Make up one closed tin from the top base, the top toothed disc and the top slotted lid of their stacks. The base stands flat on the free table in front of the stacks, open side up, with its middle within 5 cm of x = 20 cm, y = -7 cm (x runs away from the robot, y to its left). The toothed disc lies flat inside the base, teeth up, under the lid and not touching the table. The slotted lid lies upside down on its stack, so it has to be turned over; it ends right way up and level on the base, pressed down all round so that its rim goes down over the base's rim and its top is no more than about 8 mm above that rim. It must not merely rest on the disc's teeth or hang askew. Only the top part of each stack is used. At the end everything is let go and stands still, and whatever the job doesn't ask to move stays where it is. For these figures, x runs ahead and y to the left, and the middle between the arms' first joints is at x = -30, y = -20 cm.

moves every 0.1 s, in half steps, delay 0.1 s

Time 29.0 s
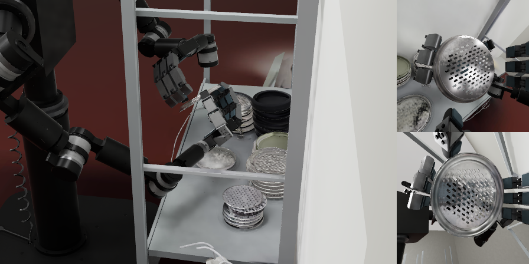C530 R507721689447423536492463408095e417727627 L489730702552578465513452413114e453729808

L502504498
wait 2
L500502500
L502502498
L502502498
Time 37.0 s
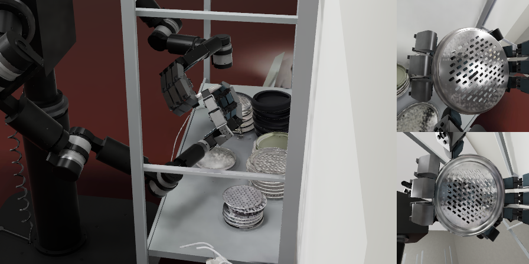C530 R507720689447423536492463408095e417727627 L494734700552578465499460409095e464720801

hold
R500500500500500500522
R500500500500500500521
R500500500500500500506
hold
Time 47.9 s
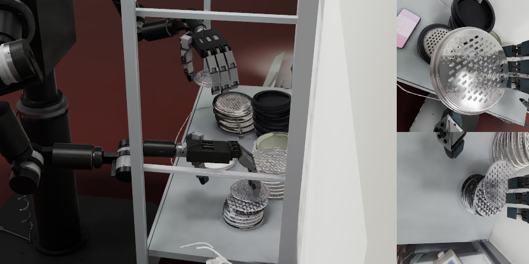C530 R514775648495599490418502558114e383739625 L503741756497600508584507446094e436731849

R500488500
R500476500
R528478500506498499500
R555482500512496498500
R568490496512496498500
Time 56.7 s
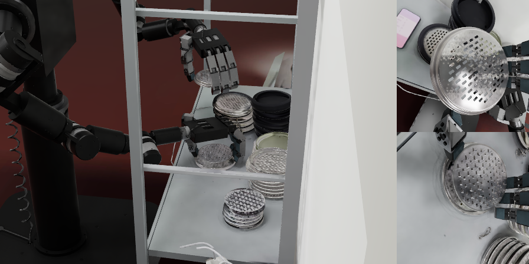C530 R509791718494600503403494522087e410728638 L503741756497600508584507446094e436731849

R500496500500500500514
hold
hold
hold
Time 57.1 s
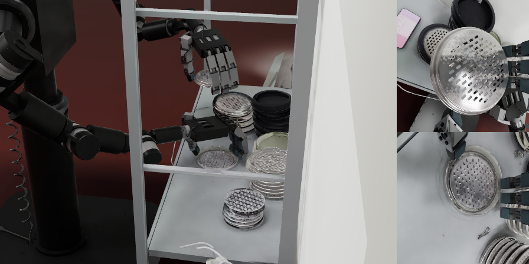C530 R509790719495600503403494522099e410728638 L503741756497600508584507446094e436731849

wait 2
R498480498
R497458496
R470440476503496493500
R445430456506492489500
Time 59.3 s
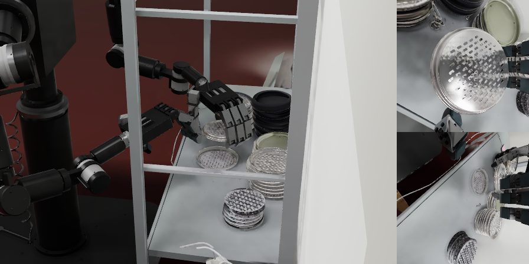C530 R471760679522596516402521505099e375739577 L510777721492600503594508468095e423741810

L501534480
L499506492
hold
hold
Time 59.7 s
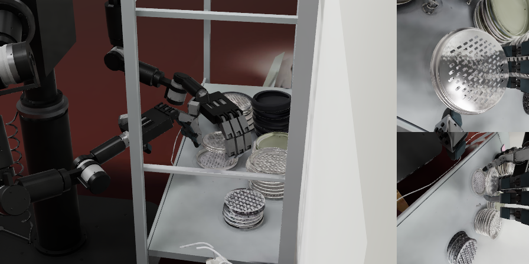C530 R471760679522596516402521505099e375739577 L510784717491600502594509467095e422741803

hold
L488512490
L475524482
L473528482
L482528487
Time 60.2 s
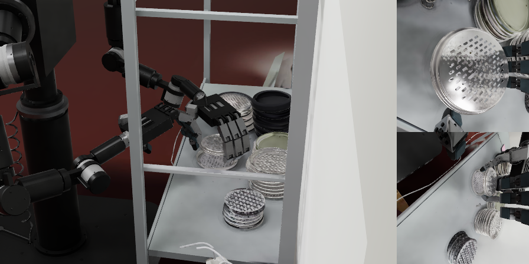C530 R471760679522596516402521505099e375739577 L508786715492600502594508467095e420741801

L491514493
L495504497
hold
hold
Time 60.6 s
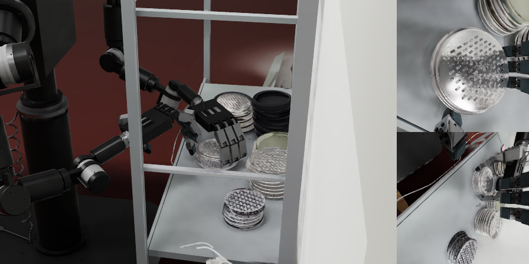C530 R471760679522596516402521505099e375739577 L506789714491600502594509467095e418740799

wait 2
L500502500496500503500
L502504500494500503500
L502504500495500505500
L500502500497500505500
L500504500496500503500
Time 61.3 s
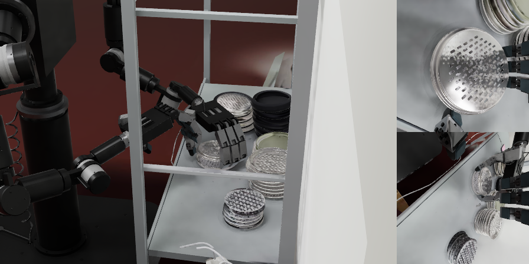C530 R471760679522596516402521505099e375739577 L506790714489599499594510467095e419740798

L502504500494500503500
L502502500
L500504500
L500506500498500502500
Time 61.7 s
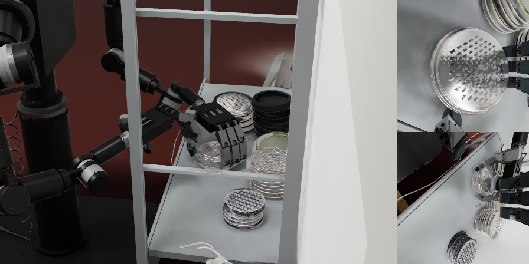C530 R471760679522596516402521505099e375739577 L506791714487599496594511467095e420740798

L500504500
L500502500
L500504500
L500506500
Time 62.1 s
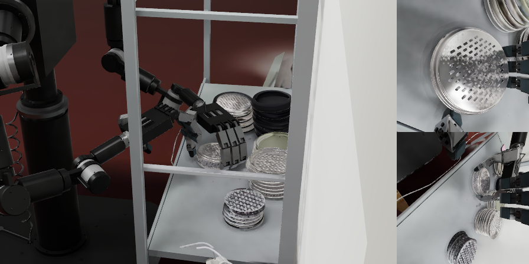C530 R471760679522596516402521505099e375739577 L506792714486599496594512467095e420740798

L500504498
hold
L497500496
L495500497
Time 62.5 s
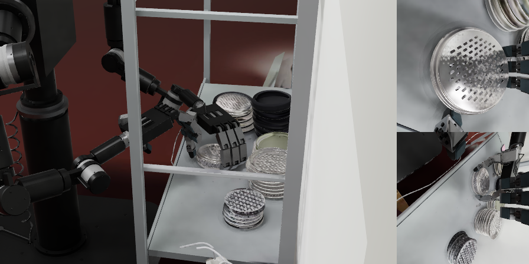C530 R471760679522596516402521505099e375739577 L506792714486599496594512467095e420740797

L495500497
hold
L498502498
hold
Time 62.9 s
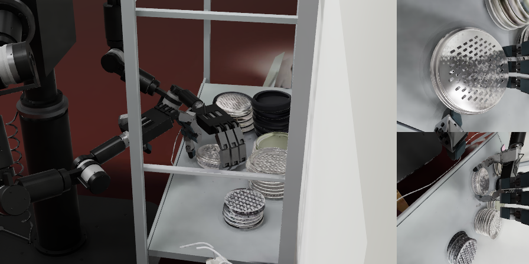C530 R471760679522596516402521505099e375739577 L505792713486599495594512467095e420740797

L495500497
L495500497
hold
hold
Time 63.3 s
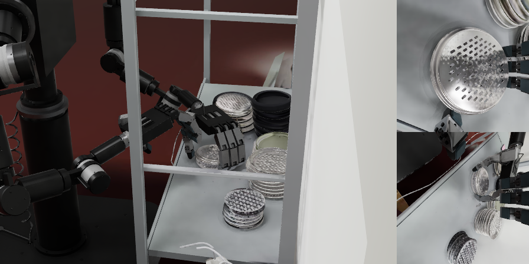C530 R471760679522596516402521505099e375739577 L504792713486599495593512466095e419740796

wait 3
L500502500
L500504500502500500500
L500504500
L500504500504500497500
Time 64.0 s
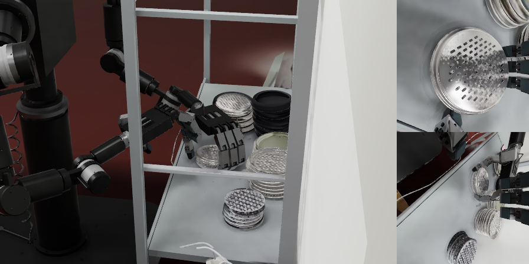C530 R471760679522596516402521505099e375739577 L504793713486599496594512467095e419740796

L500504498
L498506500504500497500
L500504500
L500506500504500497500
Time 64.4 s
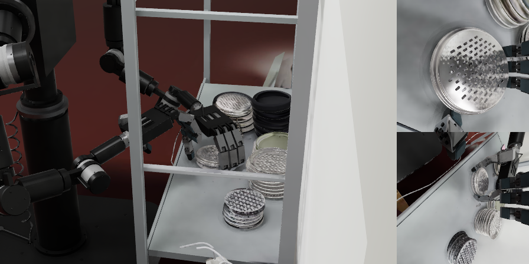C530 R471760679522596516402521505099e375739577 L504794712488599498594511467095e419740796

hold
L500502500504500497500
L500504500503500495500
L500500500500500500500
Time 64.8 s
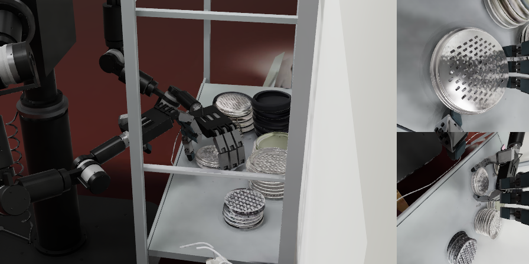C530 R471760679522596516402521505099e375739577 L504794712490600501594509467095e418740796

L500500500500500500500
hold
hold
hold
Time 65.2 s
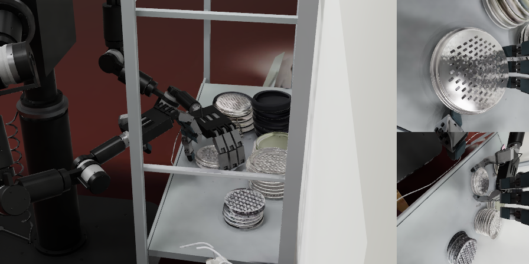C530 R471760679522596516402521505099e375739577 L504794712491600501594509467095e418740795

hold
L500500500500500500522
L500500500500500500522
L496498499500500500507
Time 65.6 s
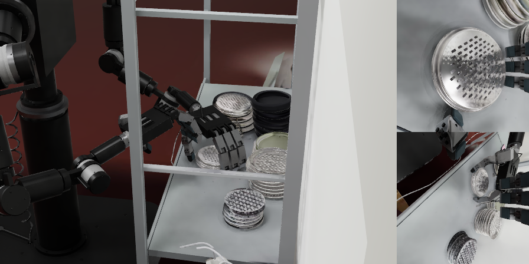C530 R471760679522596516402521505099e375739577 L504794712491600501594509467111e418740795

L493498497
L491498495
L491498495
L493490497
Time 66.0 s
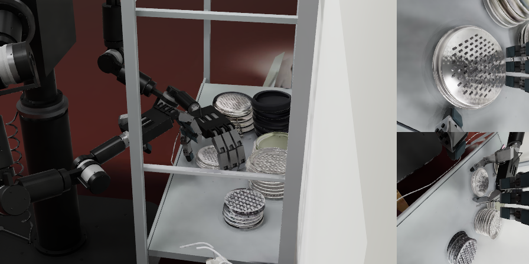C530 R471760679522596516402521505099e375739577 L503794712491600501594509467114e417740795

L496480499
L498472500
L500466500
L505466507
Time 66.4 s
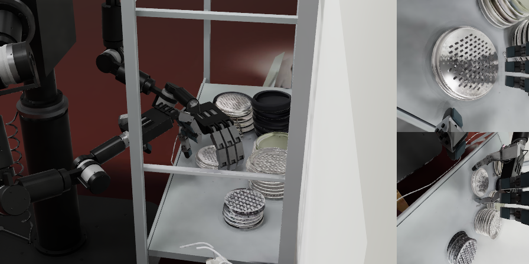C530 R471760679522596516402521505099e375739577 L502789711490600500594509467114e416740797

L510468513
L507484509
L503496504
hold
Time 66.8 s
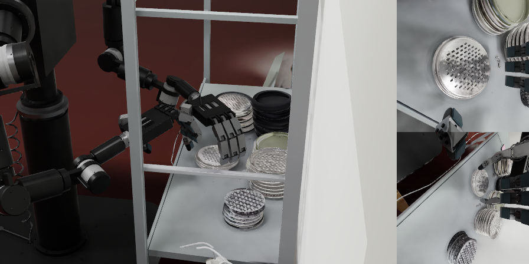C530 R471760679522596516402521505099e375739577 L504783712491600500594509467114e417741800

hold
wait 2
L522500509499500494460
L541500516500500490460
L549498517498498488460
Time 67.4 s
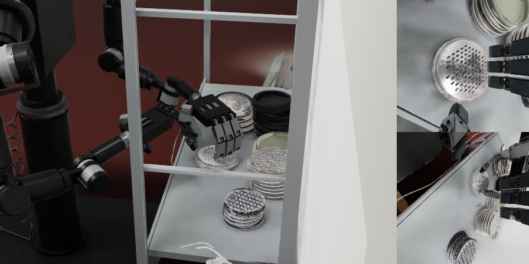C530 R471760679522596516402521505099e375739577 L505784713493600501594507467068e417741800

L549496517498500488460
L530502510497500494507
L517506505500500498492
L506514501
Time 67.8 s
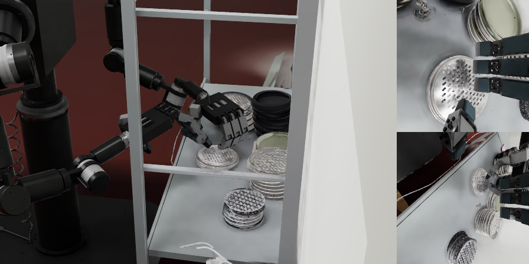C530 R471760679522596516402521505099e375739577 L514785717500600501595500468026e422740799

L502520500
L500512498
hold
hold
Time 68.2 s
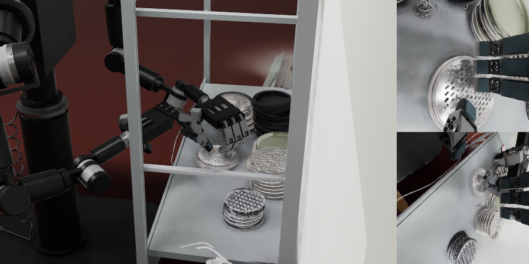C530 R471760679522596516402521505099e375739577 L515788717500600502595500467025e423740798

hold
L500502500
L500504500
L500504500
L500504500
L500504500
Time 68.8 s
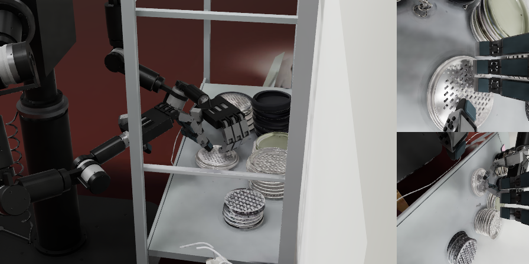C530 R471760679522596516402521505099e375739577 L515789717500600501595500467025e423740797

L500504500
L500504500
L500504500
L500504500
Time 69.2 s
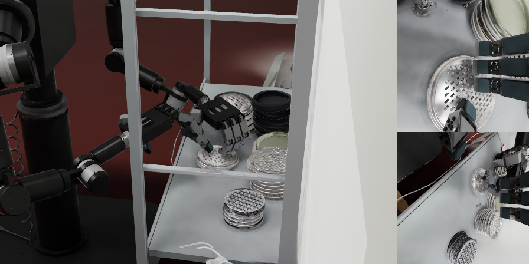C530 R471760679522596516402521505099e375739577 L515789717500600501595500467025e423740797

L500506500
L500506500
L500504500
L500504500
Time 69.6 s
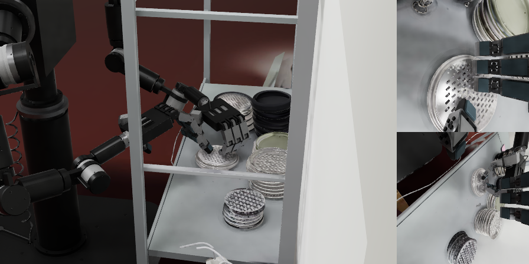C530 R471760679522596516402521505099e375739577 L515791717500600501595500467025e424739797

L500504500
L500500500
L500500500
hold
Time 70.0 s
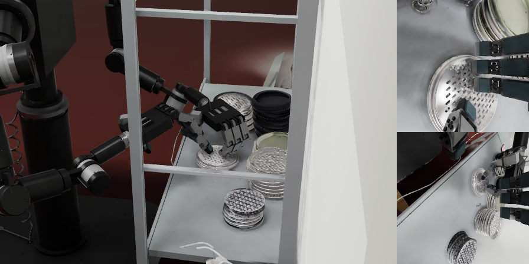C530 R471760679522596516402521505099e375739577 L515791717500600501595500467025e424739796

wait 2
L498502500
hold
L496502501
L496502501
L496502501
L496502501
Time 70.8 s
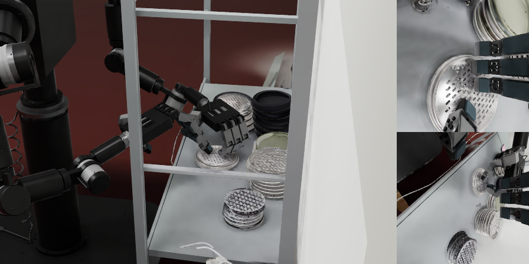C530 R471760679522596516402521505099e375739577 L514791717501600501595500467025e423739796

L496502503
L496502501
L496500501
hold
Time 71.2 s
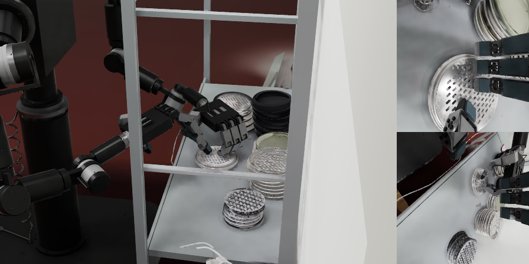C530 R471760679522596516402521505099e375739577 L514791718501600501595500467025e423740796

L500502500
hold
L500502500
L500500500
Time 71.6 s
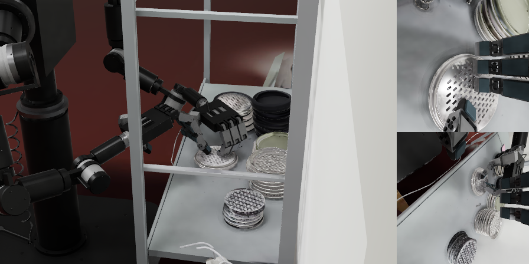C530 R471760679522596516402521505099e375739577 L513792718501600501595500467025e422740797

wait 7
L500502500
L500504500
L500504500
L500504500
hold
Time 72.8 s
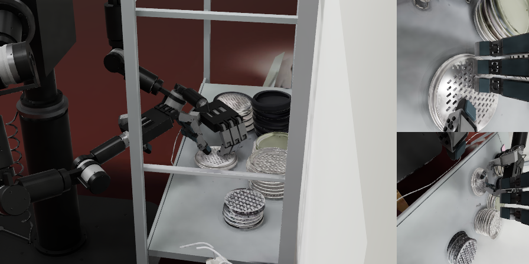C530 R471760679522596516402521505099e375739577 L513792717501600501594499467025e423739796

hold
L500502500
hold
hold
L500502502
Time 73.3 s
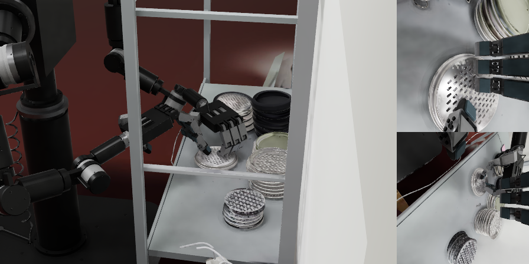C530 R471760679522596516402521505099e375739577 L513792717501600500594499467025e423739796

L500504500
hold
L500500500
hold
hold
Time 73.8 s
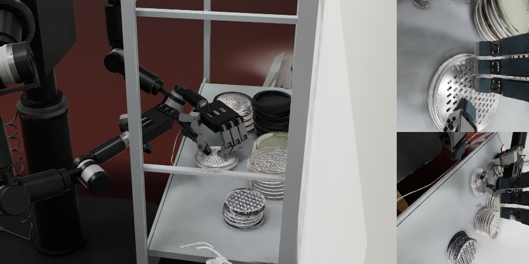C530 R471760679522596516402521505099e375739577 L514792717501600500594499467025e423739796

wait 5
L500492500
L500486500
L498468498
L493454497
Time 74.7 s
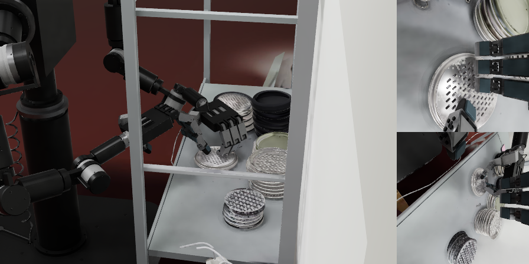C530 R471760679522596516402521505099e375739577 L513790717500600500594500467025e422740796

L496472501
L500494502
hold
hold
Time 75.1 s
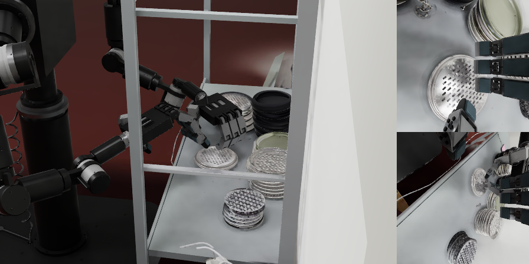C530 R471760679522596516402521505099e375739577 L512785716500600500594500467025e420740799

L487472496500500500540
L476444491500500500540
L469438493500500498540
L467442497502500498540
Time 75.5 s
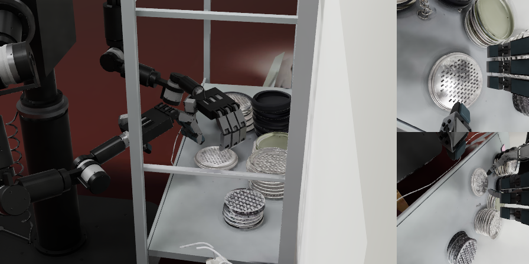C530 R471760679522596516402521505099e375739577 L510779715500600500594500467066e418741801

L472452500502500500532
L483462505502500498514
L491482505
L498498502
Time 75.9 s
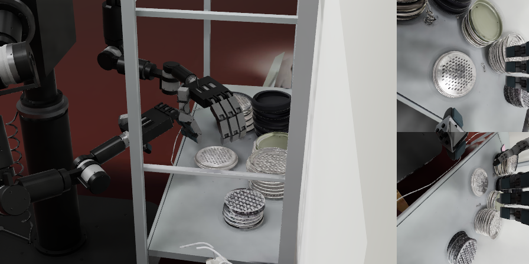C530 R471760679522596516402521505099e375739577 L504768715500600500595500467114e415742807

hold
hold
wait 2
L505520503500500500460
L509542505500500500460
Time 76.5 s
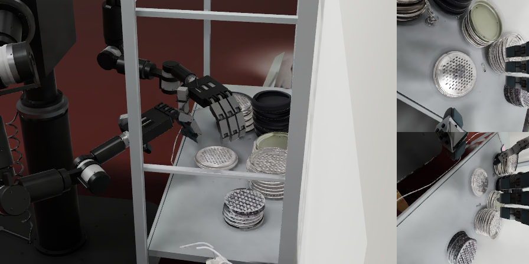C530 R471760679522596516402521505099e375739577 L504769715501600500594499467091e415742807

L510554502498500502460
L508556501498500502460
L509556503498500502506
L506554499498500502492
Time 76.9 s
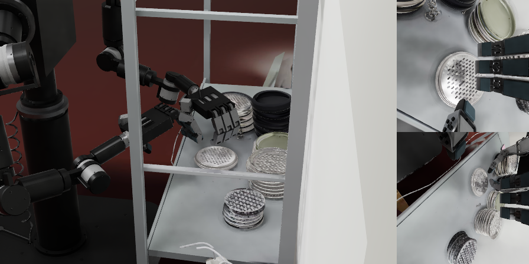C530 R471760679522596516402521505099e375739577 L507781717501600501595499467029e415741803

L502546500
L500538498
L500520498
L500504498
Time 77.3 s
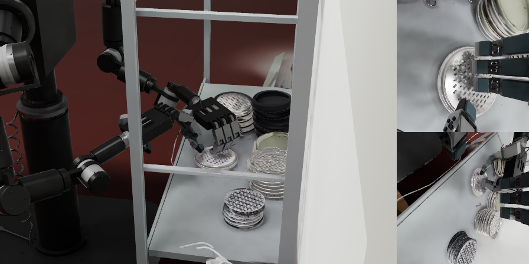C530 R471760679522596516402521505099e375739577 L507790717500600501595500468025e416741799

hold
hold
L500504500
L500508500
L500508500
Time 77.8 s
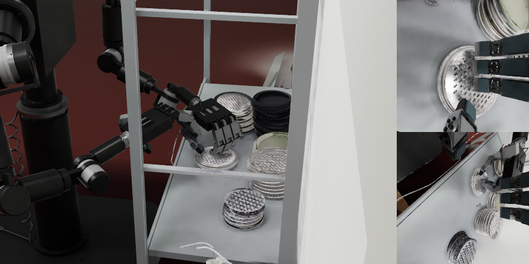C530 R471760679522596516402521505099e375739577 L507791717500600501595500468025e416741798

L500508498
L500508498
L500508500
L500504500
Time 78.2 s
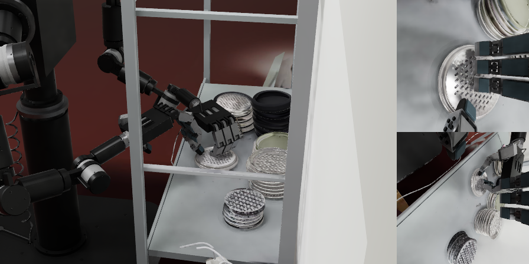C530 R471760679522596516402521505099e375739577 L507792717501600500594500467025e417740797

L500504500
L500506500
L500506500
L500506502
